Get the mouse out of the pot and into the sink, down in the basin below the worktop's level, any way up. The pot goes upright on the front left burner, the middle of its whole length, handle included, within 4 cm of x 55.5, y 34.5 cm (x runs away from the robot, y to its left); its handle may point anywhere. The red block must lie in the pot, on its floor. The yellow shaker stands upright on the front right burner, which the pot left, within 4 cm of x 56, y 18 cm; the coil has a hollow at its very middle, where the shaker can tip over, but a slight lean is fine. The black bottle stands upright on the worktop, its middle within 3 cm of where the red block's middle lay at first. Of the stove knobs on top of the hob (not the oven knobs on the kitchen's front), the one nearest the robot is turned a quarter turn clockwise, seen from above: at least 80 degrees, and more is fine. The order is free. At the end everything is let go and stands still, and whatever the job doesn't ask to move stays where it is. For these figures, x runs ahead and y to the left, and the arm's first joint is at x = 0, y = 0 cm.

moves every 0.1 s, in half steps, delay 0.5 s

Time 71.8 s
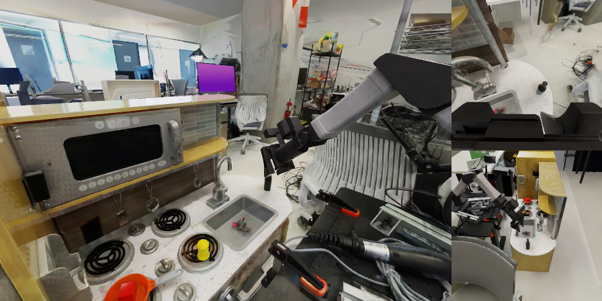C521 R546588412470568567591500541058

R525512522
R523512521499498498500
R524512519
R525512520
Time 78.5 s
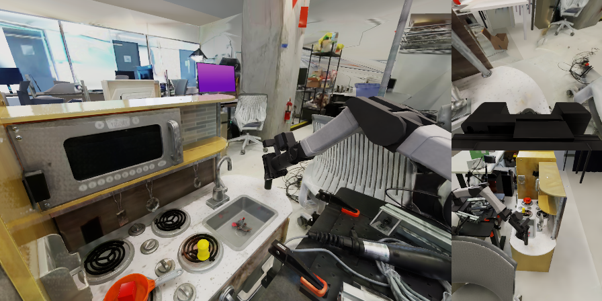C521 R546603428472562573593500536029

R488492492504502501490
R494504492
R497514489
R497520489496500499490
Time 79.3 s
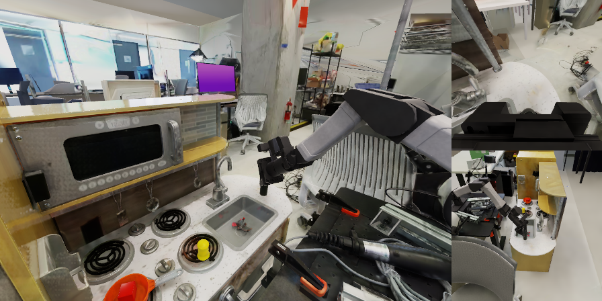C521 R540603418474561574594500534029

R489502501
R487498502
R489498501
R490498499
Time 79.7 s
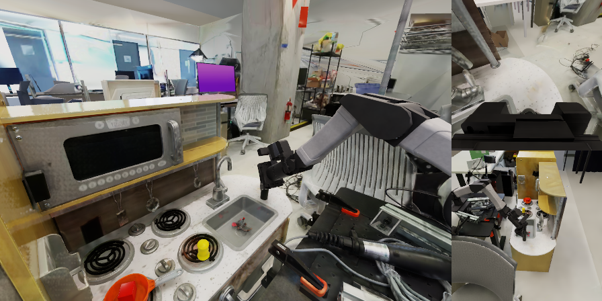C521 R541608416475563573594500533029

R490498499
R490496499
R490498499
R490498497
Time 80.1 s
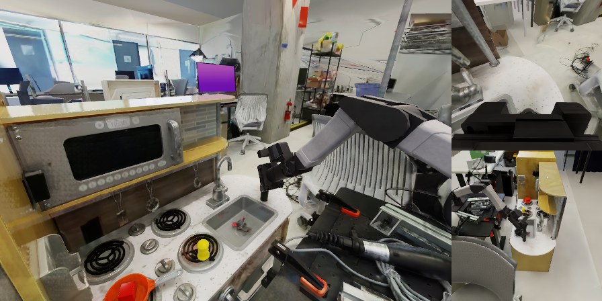C521 R541609416475563573594500533029

R492498498
R496498499
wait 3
R500498500501500498528
R500498500501500498528
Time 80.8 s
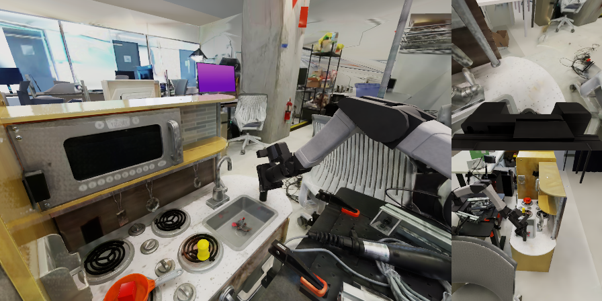C521 R540609416474563573594500534029

R499498502501500498520
hold
hold
hold
hold
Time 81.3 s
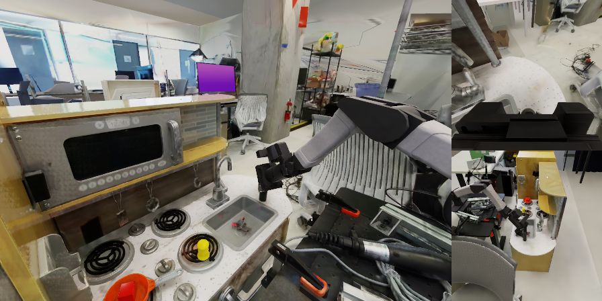C521 R540609416474563573594500534047

hold
R501474498502500501500
R501446498505500504500
R503440488
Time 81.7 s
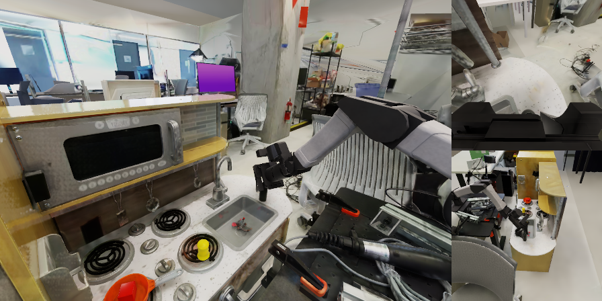C521 R539609417474563574594500534056

R506436481
R507426475507500504505
R510422465505500504505
R516418453505500504510
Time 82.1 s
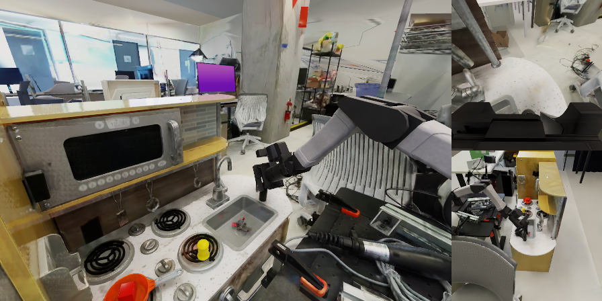C521 R539609416475563573594499533056

R518414445507500504506
R516428451505502504508
R512444464
R512460474
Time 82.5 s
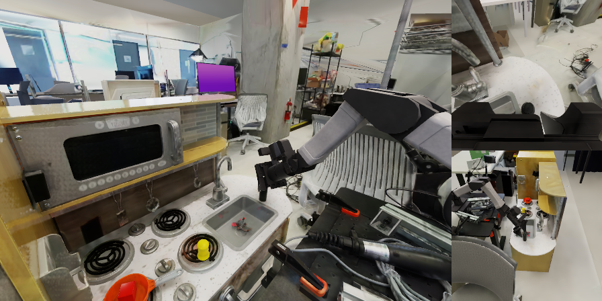C521 R541605412475563573594499534059

R513468477501502504500
R511468478
R506464485
R503466488503502505500
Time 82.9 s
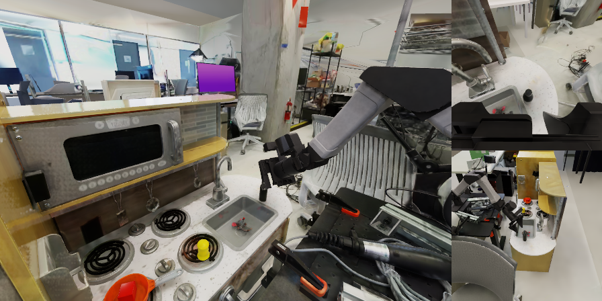C521 R544597404474563573594498534070

R503472488
R502476486501502504500
R504476487
R502472492
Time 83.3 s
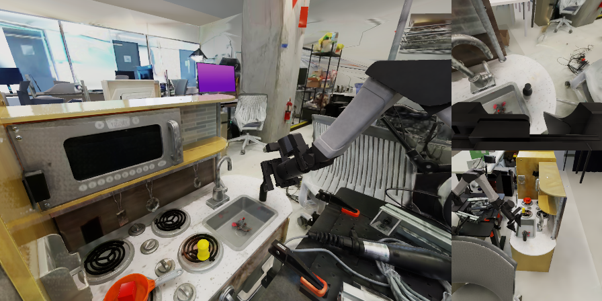C521 R546597400475564573594498534072

R502470492
R502470494
R502470494
R502470494
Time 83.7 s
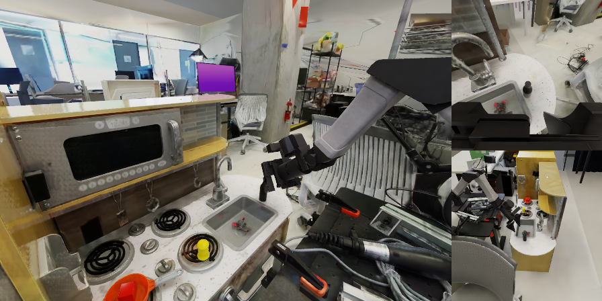C521 R546597399475564572594498534072

R500474500
R500484500
R501496498
R501504496
hold
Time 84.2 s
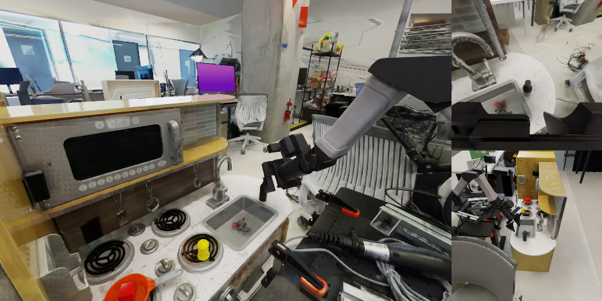C521 R546596398475565572594498534072

hold
hold
hold
hold
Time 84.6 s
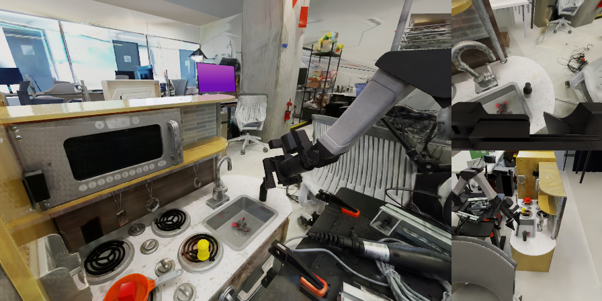C521 R546593398475563573594500533072

hold
hold
hold
hold
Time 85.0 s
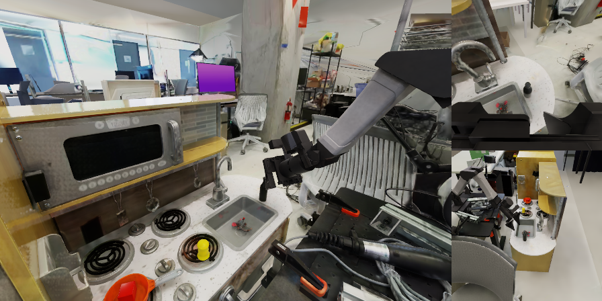C521 R546593398475563573594500533072

hold
hold
hold
hold
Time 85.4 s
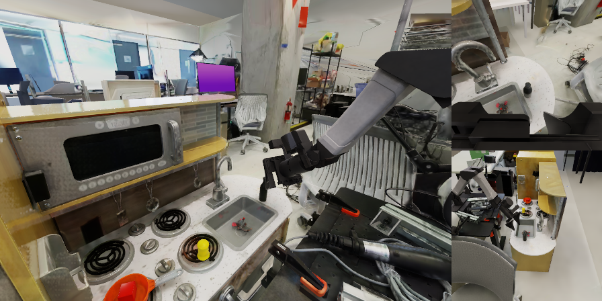C521 R546593398475563573594500533072

done
